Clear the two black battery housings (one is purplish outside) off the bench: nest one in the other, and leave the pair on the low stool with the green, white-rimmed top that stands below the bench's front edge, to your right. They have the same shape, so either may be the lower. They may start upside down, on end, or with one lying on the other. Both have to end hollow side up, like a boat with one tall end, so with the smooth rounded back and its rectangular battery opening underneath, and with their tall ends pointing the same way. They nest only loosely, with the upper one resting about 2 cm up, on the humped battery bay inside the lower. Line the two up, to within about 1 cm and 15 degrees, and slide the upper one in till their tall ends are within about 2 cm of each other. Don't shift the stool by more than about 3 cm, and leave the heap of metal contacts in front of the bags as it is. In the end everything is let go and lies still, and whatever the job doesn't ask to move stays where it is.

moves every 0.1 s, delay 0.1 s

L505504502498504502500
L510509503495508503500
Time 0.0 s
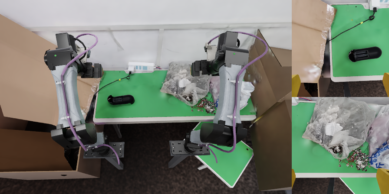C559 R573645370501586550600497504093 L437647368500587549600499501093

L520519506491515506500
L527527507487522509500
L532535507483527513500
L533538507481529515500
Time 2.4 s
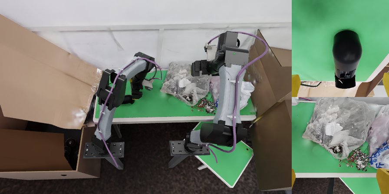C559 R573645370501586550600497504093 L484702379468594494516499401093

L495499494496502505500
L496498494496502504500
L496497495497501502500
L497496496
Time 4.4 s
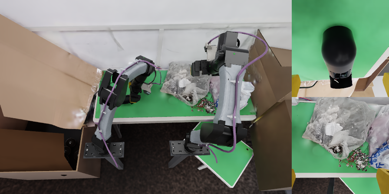C559 R573645370501586550600497504093 L480708374461591488513492401093

L492528506508498500500
L493524508509499499500
L492522507507499499500
L492517507506498499500
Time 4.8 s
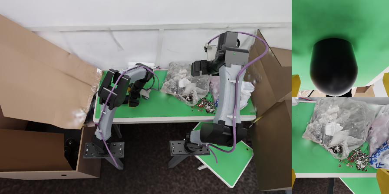C559 R573645370501586550600497504093 L478717372459591489513494401093

L493513508506498499500
L495509506505499499500
L496507504504500500500
L496505503503500500491
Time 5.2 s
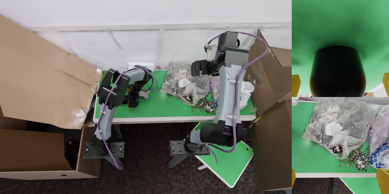C559 R573645370501586550600497504093 L477720373460591491514497401093

L496504502503500500491
L496504501502500500483
L495504501502500500487
L496502502502500500467
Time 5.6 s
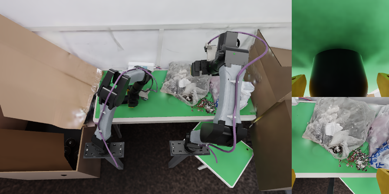C559 R573645370501586550600497504093 L477721373460591492514497401076

L498500503502499500473
L499499502502500500486
L500499501501500499490
L500488500501500500490
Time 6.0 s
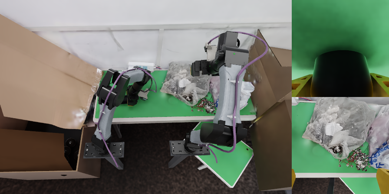C559 R573645370501586550600497504093 L476722374460592493514499401057

L500478500500500500490
R496503497501496502500 L502458497500500496490
R491505495502492503500 L504439495499500493490
R481511489504483507500 L514431485500500481490
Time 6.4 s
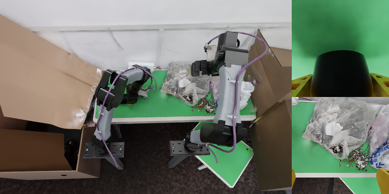C559 R573647370500587549600497505093 L476716375462592497514502401057

R473511485508476510500 L524432473499501471490
R465512481511469513500 L534446463496502464490
R458512481514464515500 L541460460493504460490
R455513481515461517500 L546477461491505459490
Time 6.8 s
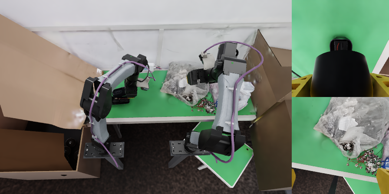C559 R566654365483585549597506523093 L482692372488599506514507401057

R453514481517460518500 L550484465490506457490
R452513480518459519500 L555484473492506455490
R451512479519459519500 L559480481495506453490
R451511478520460520500 L561476485496506451490
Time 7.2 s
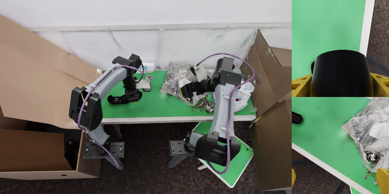C559 R555663359453576545581518556093 L491687360523597498510495401057

R451512476520461521500 L562473487497507450490
R452511476520463521500 L560470488498508450490
R453509477519464522500 L559466490498508449490
R456506482518468520500 L555462492498509450490
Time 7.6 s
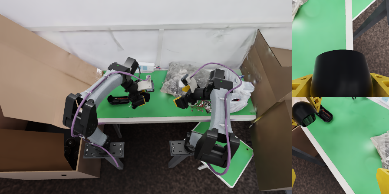C559 R542672352428561532554521582093 L504683354558581492503488401057

R461505486514473519500 L552459493497510450490
R470501491511480516500 L545458494497510455490
R476498493509485514500 L538459494497511459490
R484494495506491511500 L529461495498510466490
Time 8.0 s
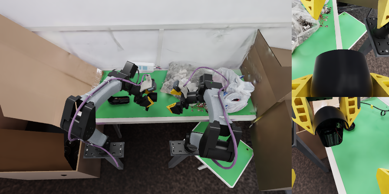C559 R532676349414549518528515595093 L515678352583554486494485401057

R489493495503495509500 L523465494499510472490
R492492495501497508500 L516471494500509480490
R493493494499497507500 L512476494500508485490
R493494494499497507500 L509481494499507488490
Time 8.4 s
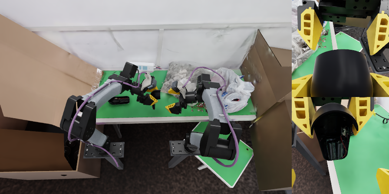C559 R531676350412545517524510597093 L520673352591537483488486402057

R493494493498498507500 L508484494499506490490
R494495494497498506500 L507486494499506491490
R496497495497499504500 L507487494498506492490
R498498496498499502500 L506489493498505493490
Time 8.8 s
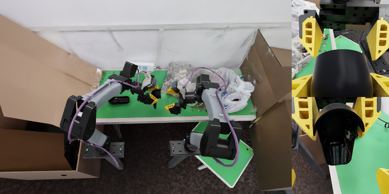C559 R529675349410541515521511597093 L520671352592534482486487402057

R499499497 L505492494498504495490
R500500497 L504495496499503497490
L502498498
hold
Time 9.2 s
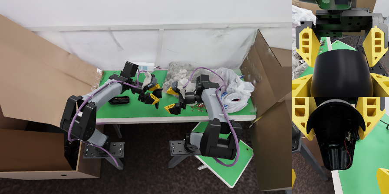C559 R529675348409540514520512597093 L522668351593529478481487403057

hold
L500502501
L500502501
L500502501
L500502501
L500502501
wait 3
R497501501
R493502501
R485505502
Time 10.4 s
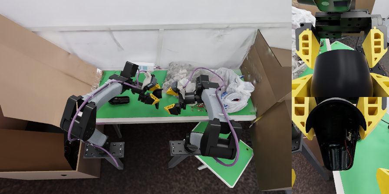C559 R528675348409540513520513597093 L522668350593528478481486403057

R480507504
R479507506502503499500
R481506511503505499500
R484506514503506499500
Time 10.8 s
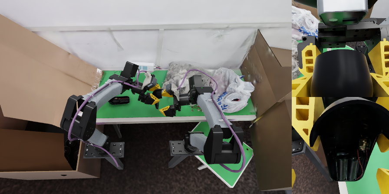C559 R521677346409540508516515598093 L522668350593528478481486403057

R485505515503506499500
R489503515504506499500
R491501514505505499500
R496498513505505499500
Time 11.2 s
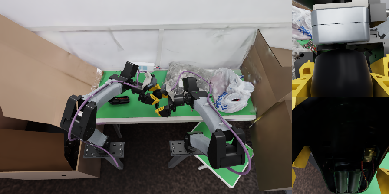C559 R516680347409541509517517597093 L522668350593528477481486403057

R498497511505504500500
R500497510505504500460
R500498508505504500460
R501498507504503499473
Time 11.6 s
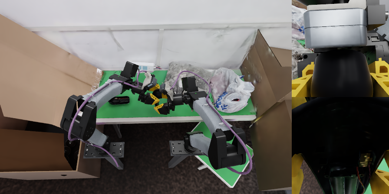C559 R516680348410541511519515597065 L522668350593528477481485403057

R499496503503502501491 L499499504
R499496503502501501492 L499499504
R499496503502501501492 L500499504
R499496503 L500499503501499500519
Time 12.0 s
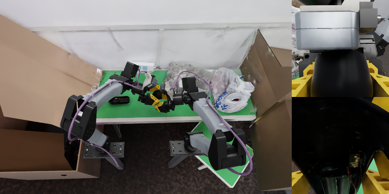C559 R516681349410542513520513597055 L522668349593528476480485403057

R499496502 L500499503501499500519
R499497502 L500499502501499500531
R500498501 L500500500500500499518
R505497501 L494498500499500499510
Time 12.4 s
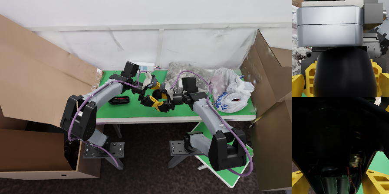C559 R516680350410541514521513597055 L522668350593529478481487403088

R511496500 L488496501
R523492498499503498490 L474493503497498500500
R532487497498505497490 L464489503495496501500
R544487495493512493490 L450488499490486504500
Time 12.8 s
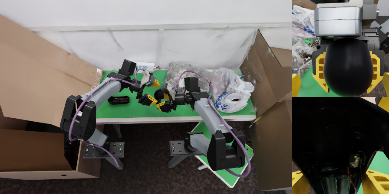C559 R520680350411543517525514596055 L518667354594530482485490402092

R551491491488517489490 L442486493485478506500
R558498486484522486490 L438484487483472507500
R561505482480523484490 L439487484481468509500
R565510478478524483490 L441497483477466509500
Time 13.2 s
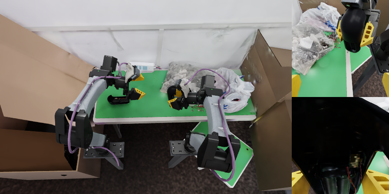C559 R537676352421552534549518586055 L500659359594535506511486402092

R566512474476523483490 L443503484475464509500
R569515470475522485490 L443505484475463508500
R571517466474521486490 L445503483476463507500
R570519461475519488490 L446500483478463507500
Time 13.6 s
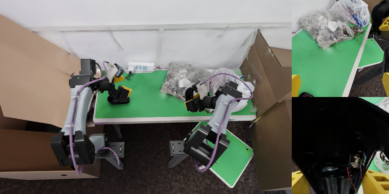C559 R562680348445570546577522560055 L480657359582546534549476416092

R567520457477517490490 L447497483480463506500
R562525453478515493490 L447496482482462506500
R558529451479514495490 L447497480482462506500
R552537452480512496490 L447497479482462506500
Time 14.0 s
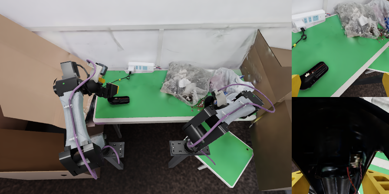C559 R586687337465583543593523530055 L461654358559558556579471447092

R551543454481511496490 L446497479483462506500
R547553456481509496490 L446498477483461505500
R542561457481509498490 L445498476484461505500
R538567458481509499490 L443498476484461505500
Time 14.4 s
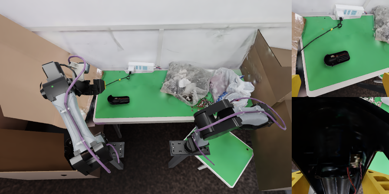C559 R603700325476591534597523508055 L442650356528569566596475486093

R538569460482510499490 L442499476484460504500
R537571461482511499490 L440499476484460504500
R536572462482512499490 L439499474485459504500
R534573464481513498490 L439498473486459505500
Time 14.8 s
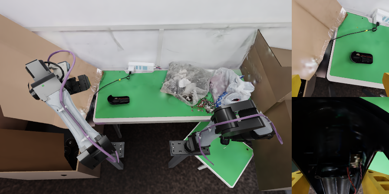C559 R615721315480595523597522494055 L423647352497578563595483526093

R532574465481514498490 L440498472486460505500
R530576468480515497490 L447496473488464505500
R529578471480516497490 L453497475489468505500
R529576476479516495490 L466499478491475504500
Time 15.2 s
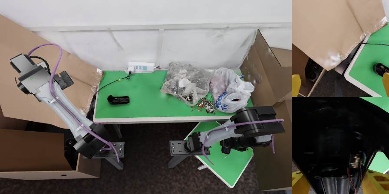C559 R624744307483598511596519477055 L404645347471583548580493560093

R532572481479516493490 L475499481493480503500
R529562484480515492490 L485499485496486502500
R523554488481513494490 L492500488497491501500
R513541489484510496490 L497501491498494500500
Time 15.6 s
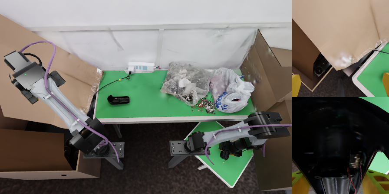C559 R632766304489599498591509460055 L397645345462584538569498573093

R506532489486509498490 L498501492498496500500
R499519488489506500490 L498501492498496500500
R495512488492503502490 L499501493498497500500
R492508488493501503490 L500501494498497500500
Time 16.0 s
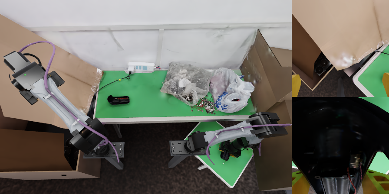C559 R637774304495599490588500452055 L396645344461584537567499574093

R490507489494500505490 L501501496
R488507489494500506490 L501501497
R487507489494500506490
R487506490495500506490
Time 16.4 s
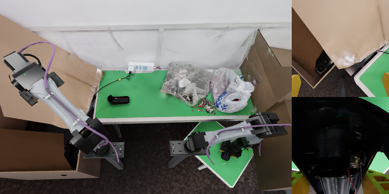C559 R638775303496599489587498452055 L396645343460585535565500576093

R488504492496500505490
R491501495497500504490
R495500497499500503490
R497500499
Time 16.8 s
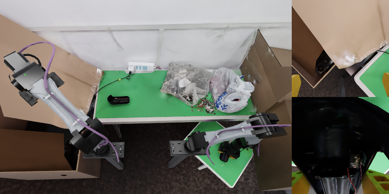C559 R635776301492599485588500452055 L396645343460585535565500576093

hold
hold
hold
hold
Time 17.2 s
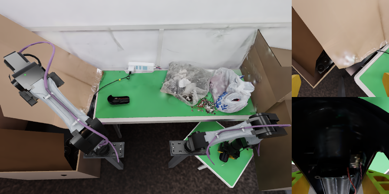C559 R635776301491598485588501452055 L396645343460585535565500576093

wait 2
R500508501
R501516502501500499490
R502524502
R505527503501500496490
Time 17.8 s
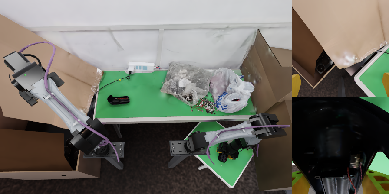C559 R633779301488598484588503452055 L396645342460585535565500576093

R510525504501500495490
R513522504501500494490
R515518504502500494490
R514516504501500494490
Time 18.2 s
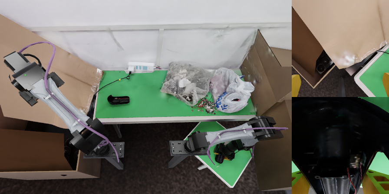C559 R632787301487598484588504452055 L396645342460585535565500576093

R512513503501500494490
R510511503501500495490
R509506503501500495490
R510503503501500495490
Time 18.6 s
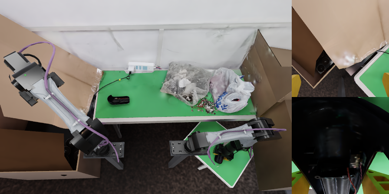C559 R632791301488598484588503452055 L396645342460585535565500576093

R510501503501500495490
R509501503501500496490
R508501503501500496490
R508501503501500497490
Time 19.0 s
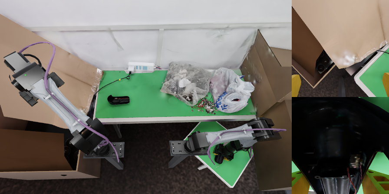C559 R633792301490598484588502452055 L396645342460585535565500576093

R507501502501500497490
R505500502
R502500502
hold
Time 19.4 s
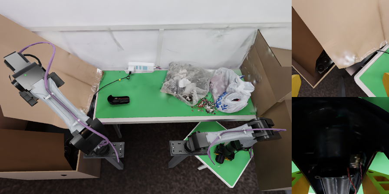C559 R635792301492599485588499452055 L396645342460585535565500576093

hold
hold
hold
R499500500500500500521
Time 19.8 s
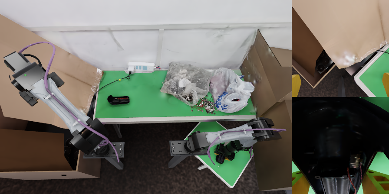C559 R635792301493599485588499452055 L396645342460585535565500576093

R499500500500500500521
R499499500500500500533
R498499500500500501519
R499489501500500501510
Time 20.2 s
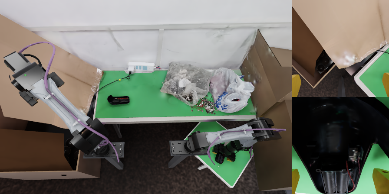C559 R635792301493599485588499452088 L396645342460585535565500576093

R499478502
R498455502504499498500
R501432502508497495500
R504414504515495490500
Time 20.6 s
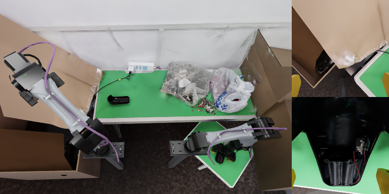C559 R633787301492599485588500452093 L396645342460585535565500576093

R502410505520491488500
R496411508522489487500
R488414513522487488500
R482418524521485489500
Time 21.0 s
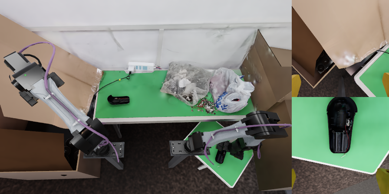C559 R632759302507600501589494455093 L396645342460585535565500576093

R478420530520484489500
R472422535519484490500
R468424538518484491500
R463427542518483492500
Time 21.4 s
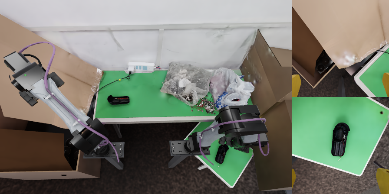C559 R629732309523595519592485464093 L396645342460585535565500576093

R459430544517482493500
R453433543516482495500
R451434541515481496500
R449434540514481496500
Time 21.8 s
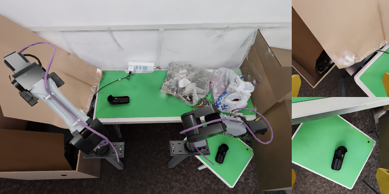C559 R620710323531588537595476478093 L396645342460585535565500576093

R451430540514481494500
R445432539513478494500
R439437535512477495500
R430449530510474498500
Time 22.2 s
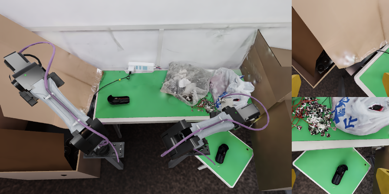C559 R605691336527581553595469499093 L396645342460585535565500576093

R425458527508472499500
R425472524505470501500
R430481523502471501500
R434490522500473501500
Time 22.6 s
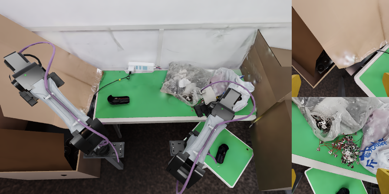C559 R579681348503577564588468534093 L396645342460585535565500576093

R435494525499474501500
R435496528499476500500
R436494534501478500500
R433492537503480501500
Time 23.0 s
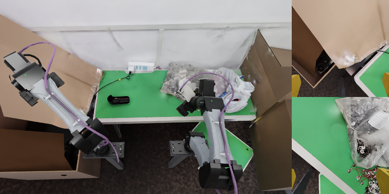C559 R553686352477584549568478570093 L396645342460585535565500576093

R430490539505481502500
R426490538505481503500
R423491537505481504500
R420491535505481505500
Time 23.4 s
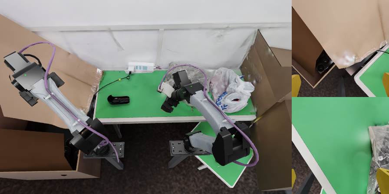C559 R530692359467589531546487588093 L396645342460585535565500576093

R417493533504480506500
R415496529502479506500
R412498526501478507500
R413501522499477507500
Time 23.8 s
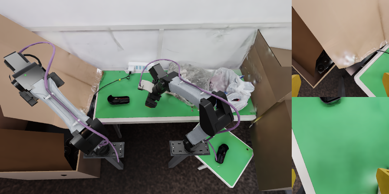C559 R506697367463591517526493596093 L396645342460585535565500576093

R416504517498475507500
R427505513498476507500
R440505507497477506500
R458503501497480505500
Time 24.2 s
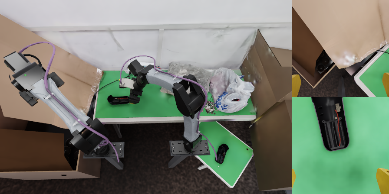C559 R481703374458591504505497600093 L396645342460585535565500576093

R469500499497483504500
R482496497498488504500
R489492498499492504500
R494491497500494504500
